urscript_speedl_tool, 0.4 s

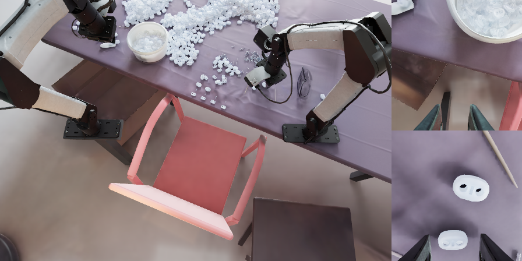R 276 795 520, 1 100 0, -51 0 86, 39. L -286 607 565, 6 96 29, 99 -1 -17, 22. Camera 812, 0 93 37, 100 0 0

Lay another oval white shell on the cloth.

speedl(in_tool([0.000, 0.002, 0.001, 0.00, 0.00, 0.00]), a=5) # right
rq_move(153) # right
speedl(in_tool([0.000, 0.000, 0.000, 0.00, 0.00, 0.00]), a=5) # left
rq_move(197) # left
